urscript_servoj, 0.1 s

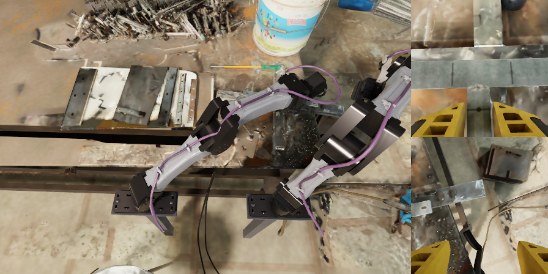R joints -46 95 89 -59 -12 -24, 297 -479 181, 44 -16 -88, -34 -94 0, 56. L joints -60 150 145 -64 -27 -46, 356 -240 64, 56 -6 -83, -14 -99 -3, 20. Camera -197 25 803, 48 0 -88, 3 -100 1
servoj([-0.8018, 1.6541, 1.5538, -1.0251, -0.2052, -0.4106]) # right
rq_move(102) # right
servoj([-1.0389, 2.6131, 2.5277, -1.1121, -0.4668, -0.7994]) # left
rq_move(199) # left

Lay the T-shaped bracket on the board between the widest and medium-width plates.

rq_move(100) # right
servoj([-1.0420, 2.5765, 2.5428, -1.1036, -0.4987, -0.8061]) # left
rq_move(255) # left
